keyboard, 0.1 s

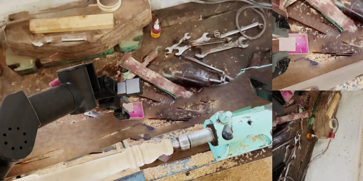R 327 748 336, -53 57 63, 77 2 64, 82. L -34 1043 308, 37 93 2, 5 0 -100, 31. Camera 1121, 0 94 33, 100 0 0

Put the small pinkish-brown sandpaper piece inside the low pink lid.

L> f1 x6
